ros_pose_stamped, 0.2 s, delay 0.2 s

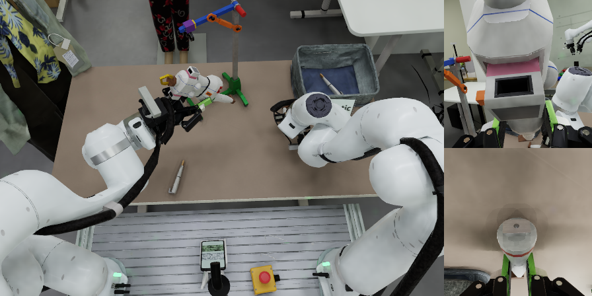R 514 -267 22, 42 4 -91, -9 100 0, 21. L 399 29 355, 43 -88 20, -89 -45 -5, 48. Camera -140 -8 1093, 45 -1 -89, -4 -100 -1
right_pose: {position: {x: 0.5135, y: -0.2669, z: 0.0217}, orientation: {x: -0.042, y: 0.976, z: 0.009, w: 0.215}}
right_gripper: {position: 0.0212}
left_pose: {position: {x: 0.3987, y: 0.0294, z: 0.3545}, orientation: {x: 0.528, y: -0.347, z: 0.669, w: 0.391}}
left_gripper: {position: 0.0481}

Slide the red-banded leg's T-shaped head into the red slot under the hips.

right_pose: {position: {x: 0.5135, y: -0.2681, z: 0.0220}, orientation: {x: -0.041, y: 0.976, z: 0.010, w: 0.214}}
right_gripper: {position: 0.0003}
left_pose: {position: {x: 0.3986, y: 0.0295, z: 0.3547}, orientation: {x: 0.528, y: -0.347, z: 0.669, w: 0.391}}
left_gripper: {position: 0.0081}
